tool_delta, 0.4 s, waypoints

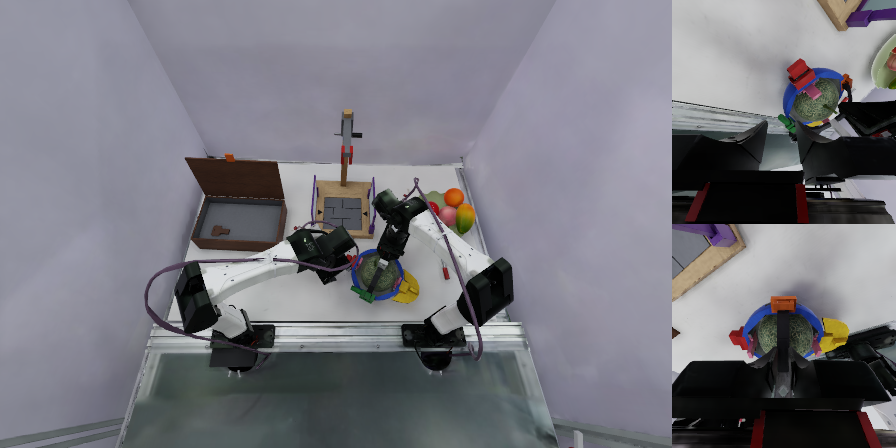R 175 818 356, 4 99 12, 90 2 -44, 18. L 23 804 295, 22 92 31, 80 -36 48, 47. Camera 973, 1 87 50, 100 -2 0

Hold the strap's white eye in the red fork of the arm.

R500500500500500500482 L490510490482538532501
